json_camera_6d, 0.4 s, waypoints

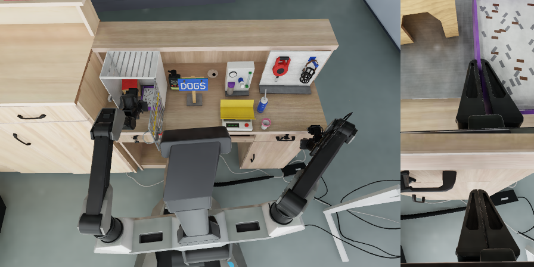R 539 31 1144, 1 -31 95, 100 -1 -1, 0. L -311 -169 1165, 2 -53 85, 100 1 -2, 3. Camera 997, -2 -46 -89
{"right": {"position": [0.539, 0.031, 1.144], "rotation": [-0.013, -0.951, -0.310, 1.000, -0.009, -0.012], "gripper": 0.000}, "left": {"position": [-0.311, -0.169, 1.165], "rotation": [-0.004, -0.848, -0.529, 1.000, 0.008, -0.021], "gripper": 0.003}}

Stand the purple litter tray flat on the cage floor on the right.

{"right": {"position": [0.539, 0.031, 1.144], "rotation": [-0.013, -0.950, -0.311, 1.000, -0.010, -0.013], "gripper": 0.000}, "left": {"position": [-0.307, -0.184, 1.177], "rotation": [-0.001, -0.846, -0.533, 1.000, 0.015, -0.025], "gripper": 0.000}}
